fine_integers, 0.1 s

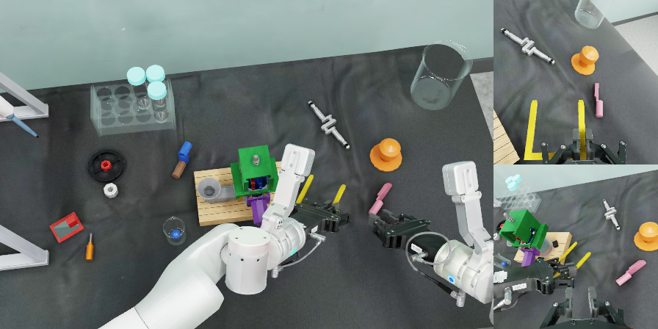R 419 -188 151, 70 44 -56, 28 -89 -35, 20. L 476 -121 77, 50 -63 -59, -54 -76 36, 7. Camera 86 69 1083, 44 -5 -90, -11 -99 0
41929,-18801,15119,-24322,-1544,-11310,2045,47648,-12112,7742,23316,-5230,9399,697

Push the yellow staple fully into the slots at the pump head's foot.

40550,-18708,13545,-23165,-70,-10693,2168,47117,-11552,7951,22576,-3231,9231,0
